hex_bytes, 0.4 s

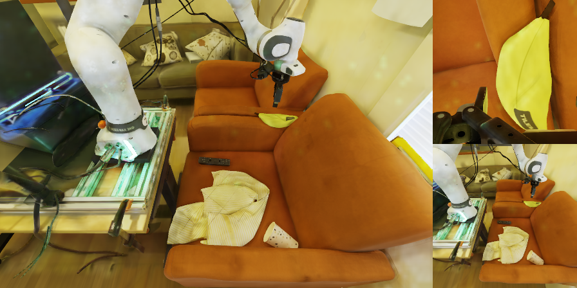R 276 509 753, -1 100 -1, 25 2 97, 88. Camera 826, -2 73 68, 100 3 0

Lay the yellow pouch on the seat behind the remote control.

86E81AA5B800800800007
